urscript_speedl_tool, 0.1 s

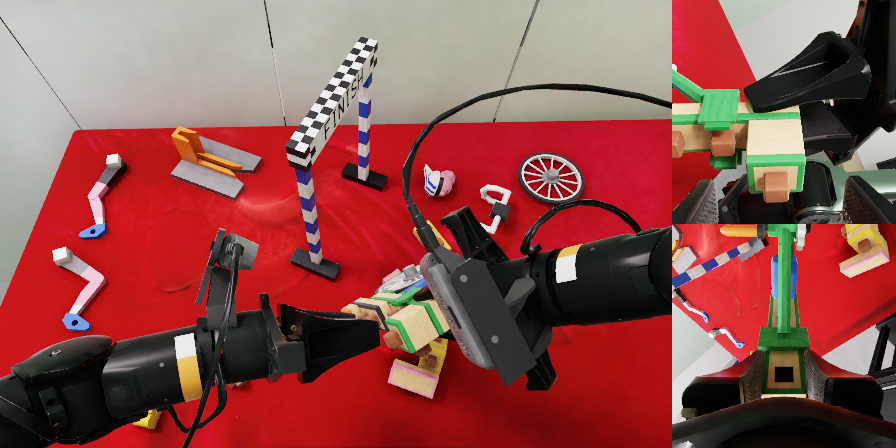R 81 431 165, -59 79 17, 45 49 -75, 31. L 0 409 140, 95 23 21, 30 -85 -43, 55. Camera 693, -3 85 52, 100 4 0

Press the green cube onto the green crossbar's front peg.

speedl(in_tool([0.005, 0.023, 0.009, -0.10, 0.01, -0.02]), a=5) # right
rq_move(255) # right
speedl(in_tool([0.018, 0.004, 0.001, 0.05, 0.05, 0.03]), a=5) # left
rq_move(114) # left
